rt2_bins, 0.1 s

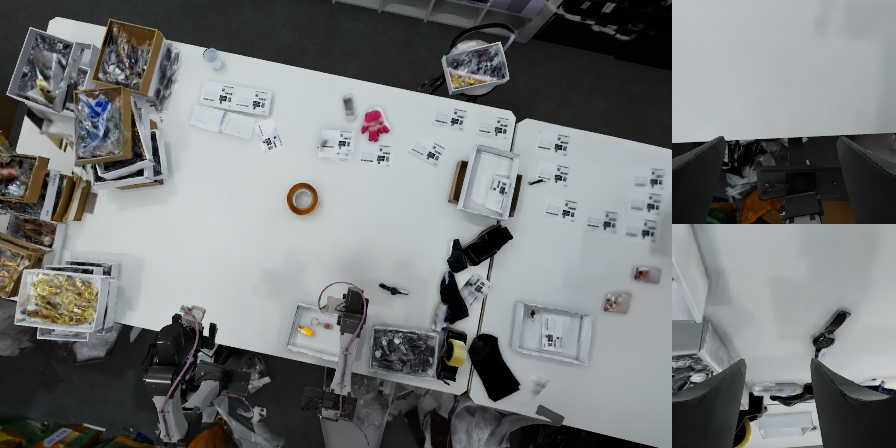R 436 -270 102, 8 -15 -99, 99 8 7, 51. L 280 272 307, 48 -2 -88, -2 -100 1, 87. Camera 658 -103 1503, 5 2 -100, 23 -97 0

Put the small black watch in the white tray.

0 132 123 127 126 128 129 101 128 128 128 128 128 128 0
